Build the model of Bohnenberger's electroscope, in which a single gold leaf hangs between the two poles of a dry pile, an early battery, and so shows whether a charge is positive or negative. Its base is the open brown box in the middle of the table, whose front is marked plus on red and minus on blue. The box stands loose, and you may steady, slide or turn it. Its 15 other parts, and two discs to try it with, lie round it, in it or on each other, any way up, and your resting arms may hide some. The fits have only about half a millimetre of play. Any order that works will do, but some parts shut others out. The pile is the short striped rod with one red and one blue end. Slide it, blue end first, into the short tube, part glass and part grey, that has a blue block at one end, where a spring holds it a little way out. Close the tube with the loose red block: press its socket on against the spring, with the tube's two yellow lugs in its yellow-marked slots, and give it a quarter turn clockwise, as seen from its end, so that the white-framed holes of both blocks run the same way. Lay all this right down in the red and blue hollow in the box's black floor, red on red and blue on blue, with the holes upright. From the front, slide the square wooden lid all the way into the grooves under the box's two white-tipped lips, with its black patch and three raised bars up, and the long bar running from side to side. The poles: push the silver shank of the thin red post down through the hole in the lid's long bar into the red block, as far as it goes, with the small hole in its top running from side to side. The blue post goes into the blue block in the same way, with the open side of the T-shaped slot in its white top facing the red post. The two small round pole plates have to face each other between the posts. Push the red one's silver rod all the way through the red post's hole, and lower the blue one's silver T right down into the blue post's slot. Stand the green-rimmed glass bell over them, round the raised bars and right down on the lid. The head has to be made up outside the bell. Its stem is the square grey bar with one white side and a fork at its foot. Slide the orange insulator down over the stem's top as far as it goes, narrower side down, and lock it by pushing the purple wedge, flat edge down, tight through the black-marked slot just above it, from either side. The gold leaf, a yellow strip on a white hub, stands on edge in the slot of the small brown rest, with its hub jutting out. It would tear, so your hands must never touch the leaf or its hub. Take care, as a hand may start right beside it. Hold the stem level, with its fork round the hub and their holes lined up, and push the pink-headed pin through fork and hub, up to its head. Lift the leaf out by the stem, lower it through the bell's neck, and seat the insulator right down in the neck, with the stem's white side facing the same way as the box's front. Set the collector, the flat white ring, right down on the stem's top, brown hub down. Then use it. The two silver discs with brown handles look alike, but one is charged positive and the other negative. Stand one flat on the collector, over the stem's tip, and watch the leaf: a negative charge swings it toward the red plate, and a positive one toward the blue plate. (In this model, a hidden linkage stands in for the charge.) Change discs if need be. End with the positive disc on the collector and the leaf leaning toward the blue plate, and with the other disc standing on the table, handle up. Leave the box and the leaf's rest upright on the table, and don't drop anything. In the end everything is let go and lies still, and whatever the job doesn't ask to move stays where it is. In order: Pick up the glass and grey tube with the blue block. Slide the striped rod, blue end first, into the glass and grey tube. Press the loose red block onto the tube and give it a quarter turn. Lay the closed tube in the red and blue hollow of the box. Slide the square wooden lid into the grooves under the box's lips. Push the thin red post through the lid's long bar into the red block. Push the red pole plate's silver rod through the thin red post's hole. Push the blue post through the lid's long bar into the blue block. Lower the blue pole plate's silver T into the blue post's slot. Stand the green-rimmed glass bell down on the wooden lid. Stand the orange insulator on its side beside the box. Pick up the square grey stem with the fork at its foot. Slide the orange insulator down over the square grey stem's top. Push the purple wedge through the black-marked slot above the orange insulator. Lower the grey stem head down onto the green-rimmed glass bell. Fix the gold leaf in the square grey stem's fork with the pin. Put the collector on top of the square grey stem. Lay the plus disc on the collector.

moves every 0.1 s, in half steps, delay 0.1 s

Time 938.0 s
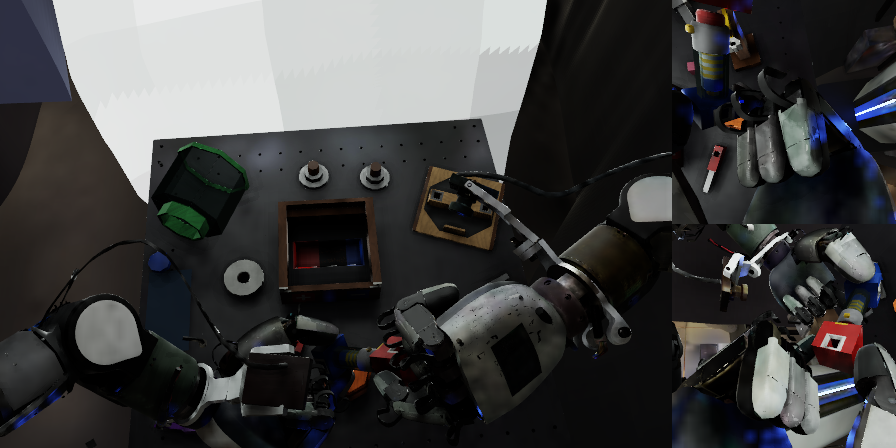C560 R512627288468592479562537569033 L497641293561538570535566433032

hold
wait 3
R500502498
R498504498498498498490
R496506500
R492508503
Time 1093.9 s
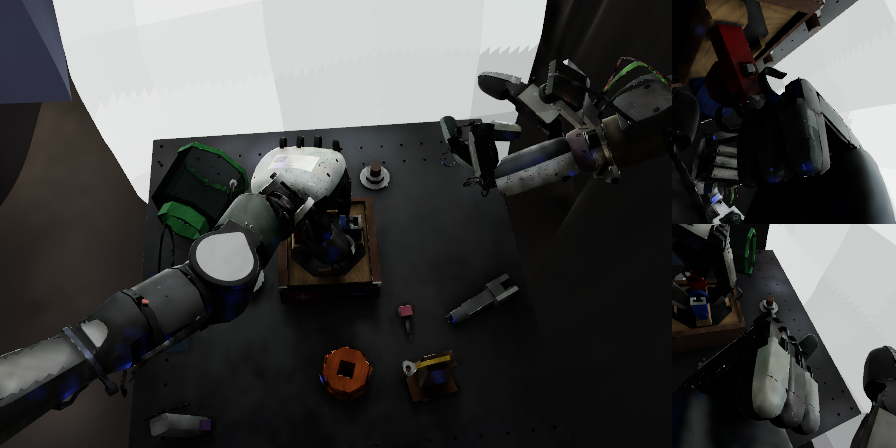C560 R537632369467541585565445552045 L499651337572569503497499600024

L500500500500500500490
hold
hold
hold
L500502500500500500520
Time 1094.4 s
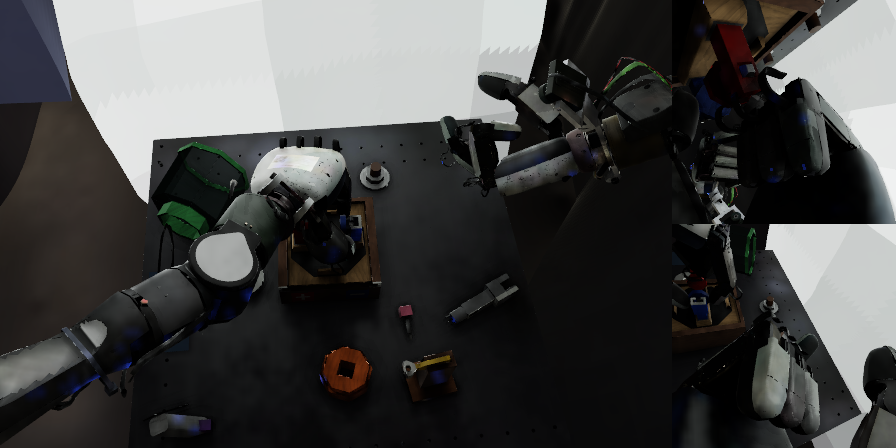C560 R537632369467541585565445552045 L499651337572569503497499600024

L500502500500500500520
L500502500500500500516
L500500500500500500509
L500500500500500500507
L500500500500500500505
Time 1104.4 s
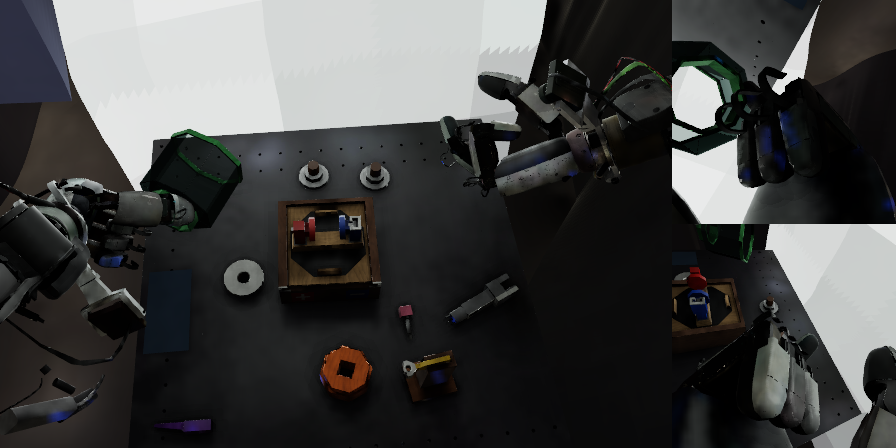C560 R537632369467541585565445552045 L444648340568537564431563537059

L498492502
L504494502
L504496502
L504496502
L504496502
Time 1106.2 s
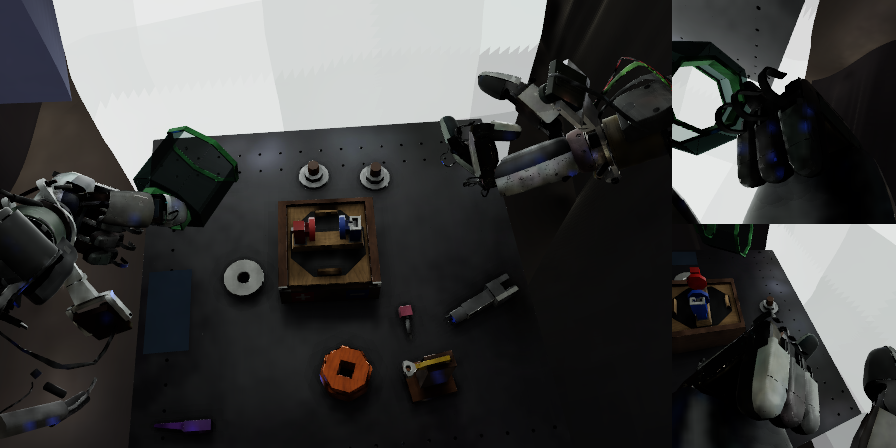C560 R537632369467541585565445552045 L443646339570537561432558544059

L458472465512526525490
L468472466512526525490
L476474468512526523490
L486474473510528521490
L492474475510528523490
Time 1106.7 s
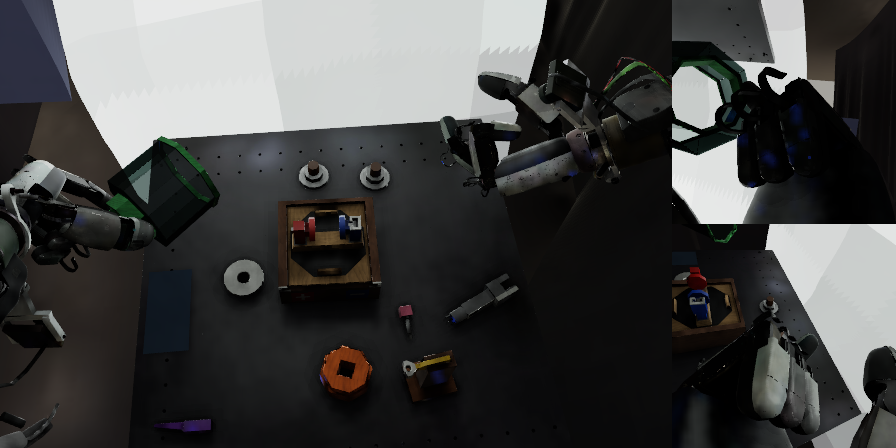C560 R537632369467541585565445552045 L436640332574547547435538566059

L499472484514526521490
L507474484515528519490
L513478487513530519490
L515478491513530519490
L518476495515530519490
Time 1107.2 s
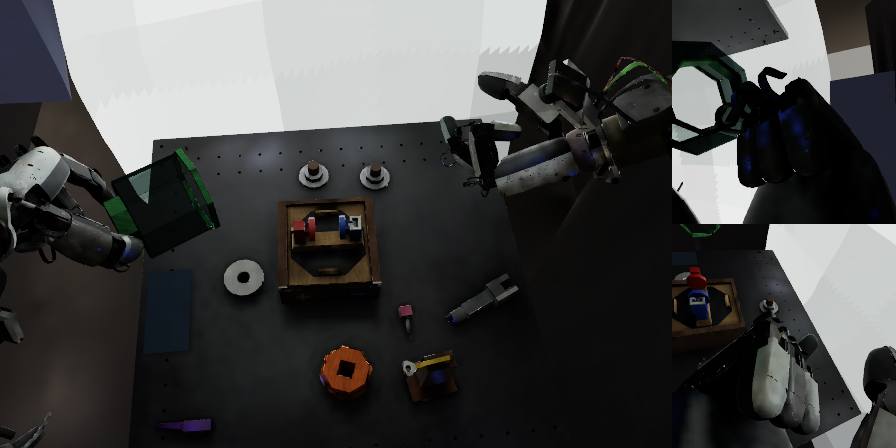C560 R537632369467541585565445552045 L437634328574558533449517584059

L522476498515530519490
L526476498515530519490
L530476502517528517490
L532476504517528517490
L532478502517530519490
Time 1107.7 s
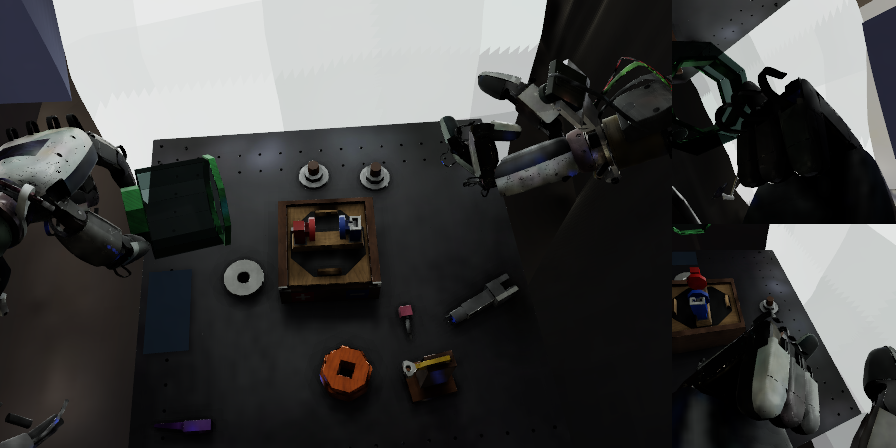C560 R537632369467541585565445552045 L443628328570568523471498596059

L532476504517530517490
L532476504517528519490
L530476504516526521490
L532476502517528519490
L532476502517528519490
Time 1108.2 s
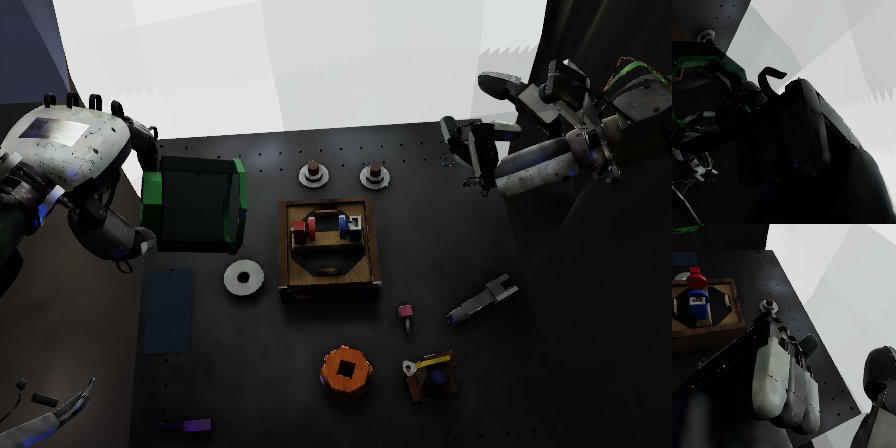C560 R537632369467541585565445552045 L448623329561578517498480598059

L530476502518526521490
L528476502518526521490
L528476502518526521490
L528478502518526521490
L528478502518526521490
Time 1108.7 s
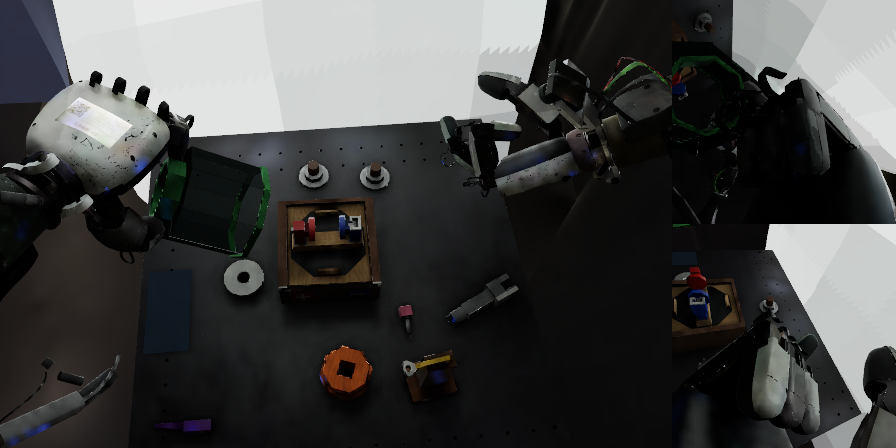C560 R537632369467541585565445552045 L454617330548586518525467591059

L530482504518524523490
L530482504518524523490
L534484504518526523490
L534486504516526523490
L536490507516524525490
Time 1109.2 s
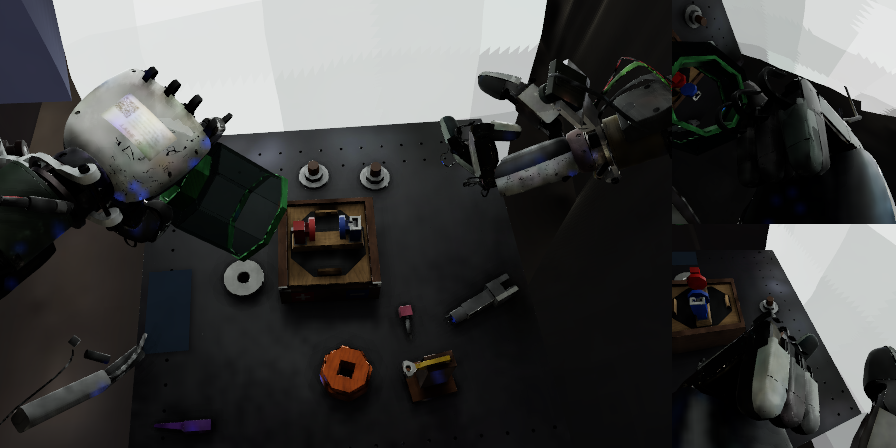C560 R537632369467541585565445552045 L461613330531592523554462575059

L537490509516524525490
L541492509516526525490
L545494509516528525490
L545498509514524523490
L539500511513520519490
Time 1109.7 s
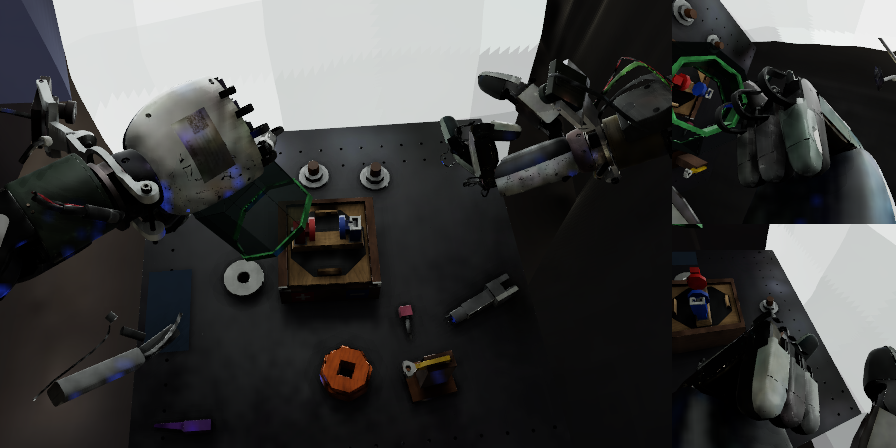C560 R537632369467541585565445552045 L469612331517594530575468558059

L533500508509518515490
L527502508507514513490
L521502508507510511490
L520502507505508508490
L518502505503508508490
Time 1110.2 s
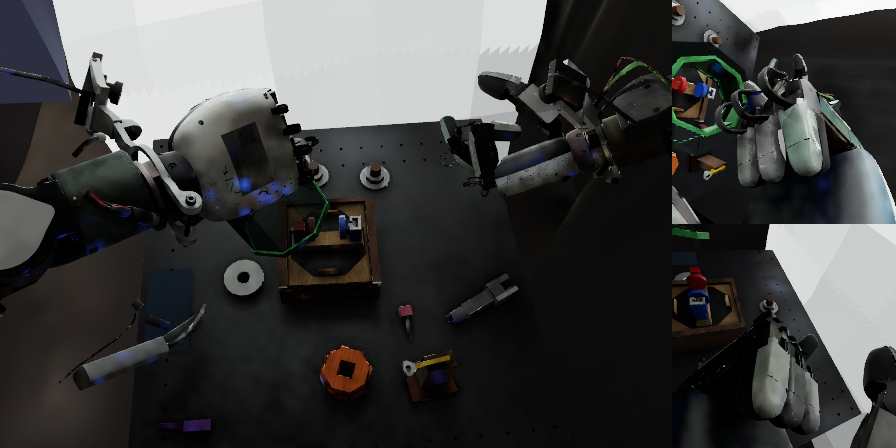C560 R537632369467541585565445552045 L475612332510593535585474545059

L518502507505508508490
L518500507505508508490
L514500505504504506490
L508498505
L504496504
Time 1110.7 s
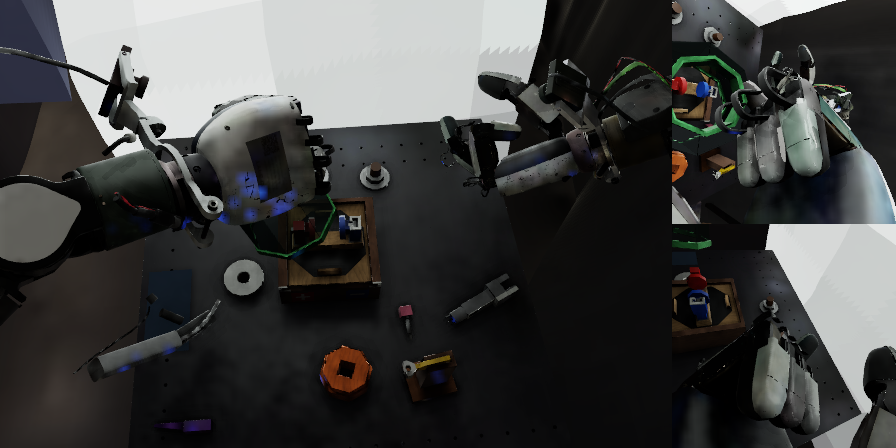C560 R537632369467541585565445552045 L478613333506593536589479540059

L502498504
L502498504
L502498504
L502498504
L500498504
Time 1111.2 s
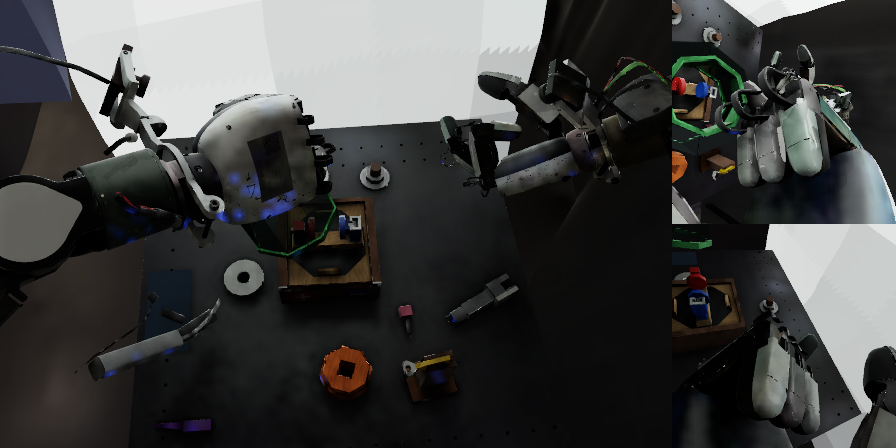C560 R537632369467541585565445552045 L478613333506593536589478540059

L500498504
L500498506
L500498506
L500498504
L502498504
L502498504
L502498504
L502498504
L500498504
L500498504
L500498504
L500498504
L500498504
L500498506
L500498506
L500498504
L502498504
L500498504
L520502507507510509490
L539504509512522521490
L554510508512526525490
L562508507514528525490
L542504505509518515490
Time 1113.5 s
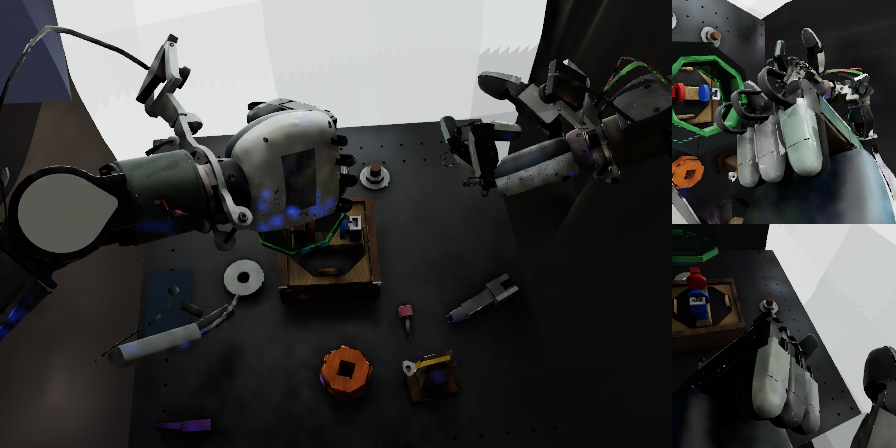C560 R537632369467541585565445552045 L484614334499590543596489526059

L536504503507516513490
L534504506509516515490
L533502508511516515490
L528500504507510509490
L520506501504506504490
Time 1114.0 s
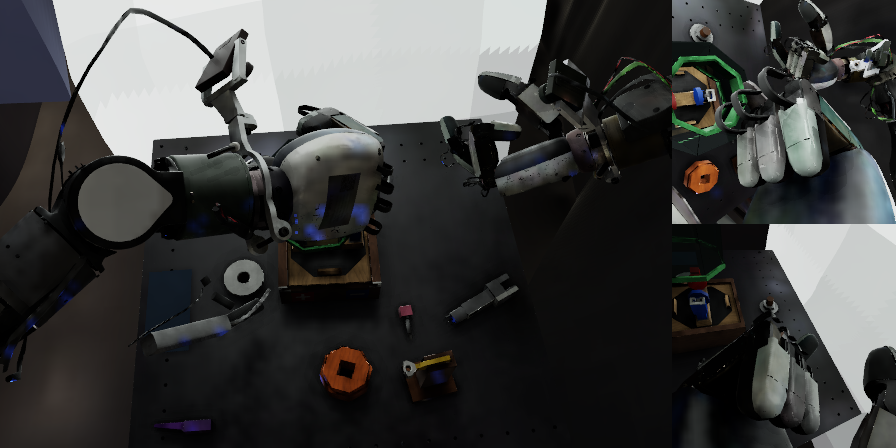C560 R537632369467541585565445552045 L492615334494587549599500512059

L514510503504506504490
L510514505504504504490
L510514505504504504490
L510512505504504502490
L512512505504504502490
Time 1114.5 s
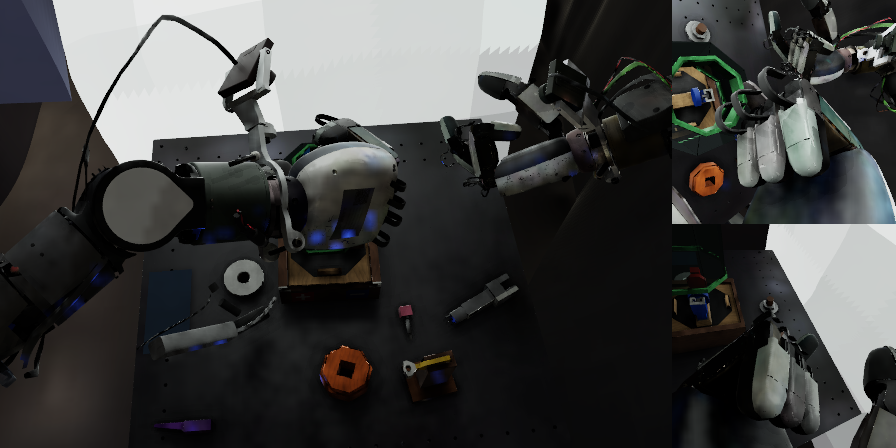C560 R537632369467541585565445552045 L494618334493586551600504507059

L508508505
L504504504
L502498504
L502498504
L502498506
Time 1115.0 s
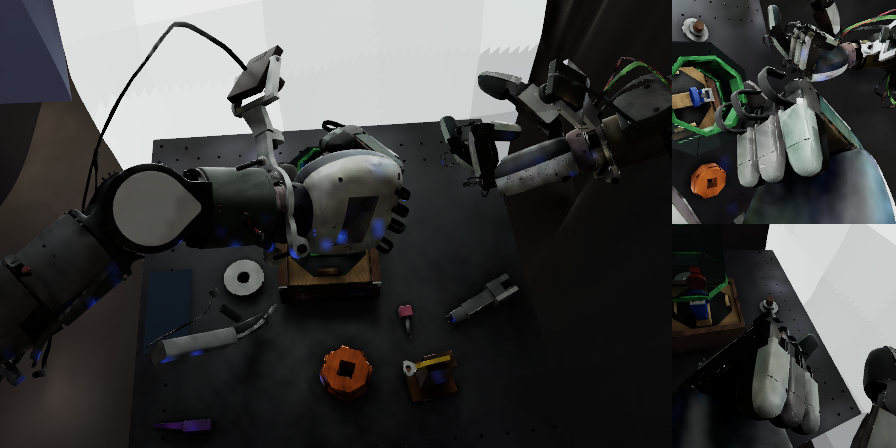C560 R537632369467541585565445552045 L495620334493585552600505506059

L502498506
L502498504
L502498504
L502498504
L502498504
L502498504
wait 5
L496506502
L494510502
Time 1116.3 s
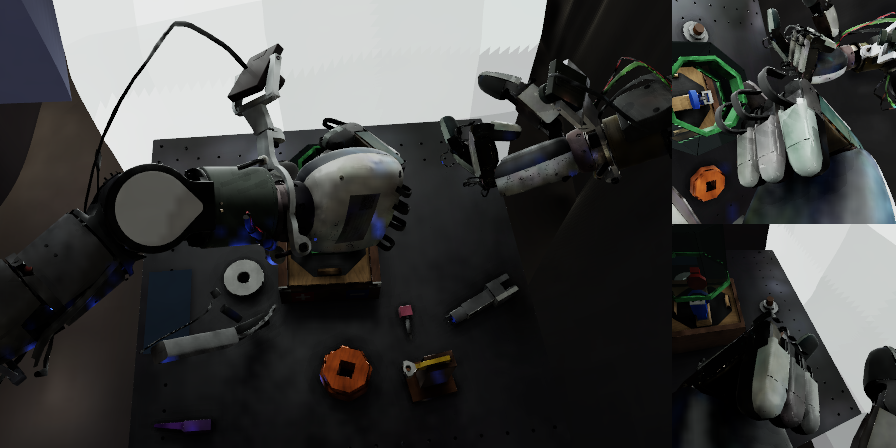C560 R537632369467541585565445552045 L495620335493585553600504506059

L492512499500500500490
L494512502
L494514502
L494514500
L496514500
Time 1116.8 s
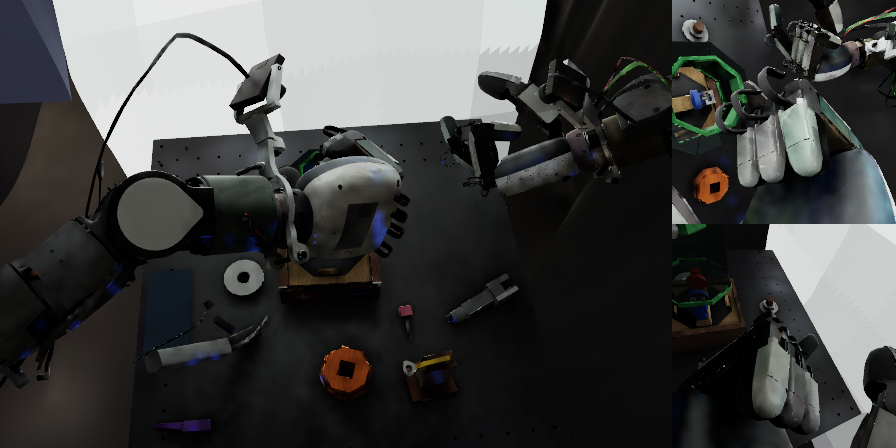C560 R537632369467541585565445552045 L495622335494584553600504505059

L496514500
L496512500
L498514500
L498514502
L498512502
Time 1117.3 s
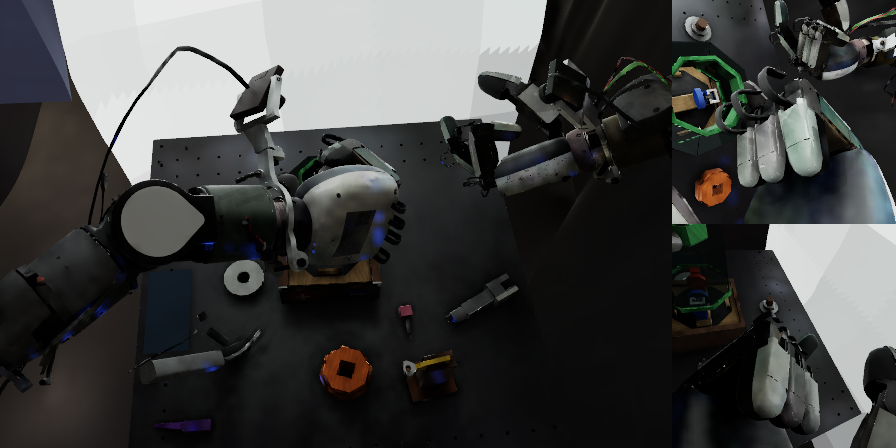C560 R537632369467541585565445552045 L495625335494584554600504505059

L496514502
L498514500
L498514500
L500512500
L500512500
